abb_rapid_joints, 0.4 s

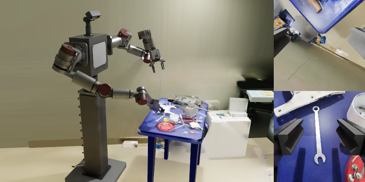R joints 153 -92 -121 -25 65 53 -55, 495 54 54, 22 65 -72, 95 -31 0, 51. L joints 34 49 -67 -124 -69 130 -28, 369 462 265, 28 0 -96, -64 -75 -19, 82. Camera 940 -1676 883, -32 88 -34, 94 34 0
T_ROB_R: MoveAbsJ [153.0,-91.9,-120.9,-25.4,65.0,53.1,-55.2], vmax, fine, tool0;
T_ROB_R: g_MoveTo 50.7;
T_ROB_L: MoveAbsJ [33.6,48.9,-66.9,-124.0,-69.0,130.4,-27.9], vmax, fine, tool0;
T_ROB_L: g_MoveTo 81.9;

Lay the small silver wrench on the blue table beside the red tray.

T_ROB_R: MoveAbsJ [152.8,-92.1,-121.2,-25.7,64.7,53.2,-54.8], vmax, fine, tool0;
T_ROB_R: g_MoveTo 49.8;
